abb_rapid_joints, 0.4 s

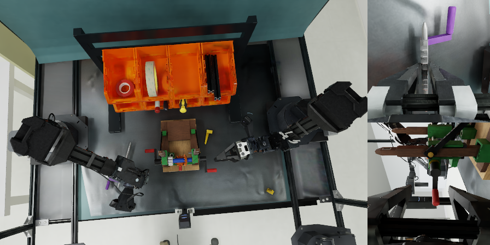R joints 37 8 71 27 -79 86, -132 -139 151, -18 98 -4, -1 -4 -100, 55. L joints -30 21 22 -5 75 80, -153 232 32, 15 45 -88, 26 84 48, 10. Camera -198 -10 1043, 22 -1 -98, -8 -100 0
T_ROB_R: MoveAbsJ [36.6,8.5,71.1,27.2,-79.0,86.5], vmax, fine, tool0;
T_ROB_R: g_MoveTo 55.0;
T_ROB_L: MoveAbsJ [-29.7,21.4,22.3,-4.8,74.8,80.0], vmax, fine, tool0;
T_ROB_L: g_MoveTo 10.1;

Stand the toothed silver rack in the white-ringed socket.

T_ROB_R: MoveAbsJ [31.5,-12.5,63.6,22.4,-48.4,64.7], vmax, fine, tool0;
T_ROB_R: g_MoveTo 55.6;
T_ROB_L: MoveAbsJ [-31.6,7.2,20.6,-15.0,74.5,62.4], vmax, fine, tool0;
T_ROB_L: g_MoveTo 0.0;
